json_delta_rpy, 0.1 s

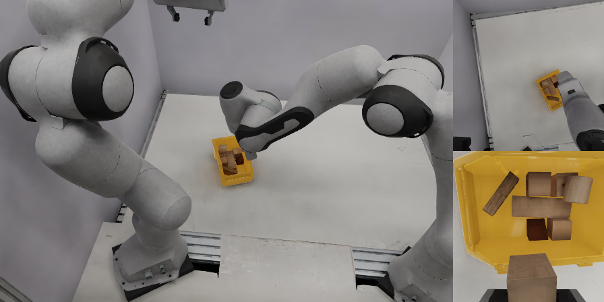R 384 149 136, 21 -18 -96, 93 33 14, 30. L 425 319 561, 0 -1 -100, -15 -99 1, 78. Camera -434 123 993, 67 8 -74, 11 -99 0

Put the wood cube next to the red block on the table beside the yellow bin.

{"right": {"position": {"x": 11.2, "y": -6.6, "z": -1.0}, "grip": 0.25}}
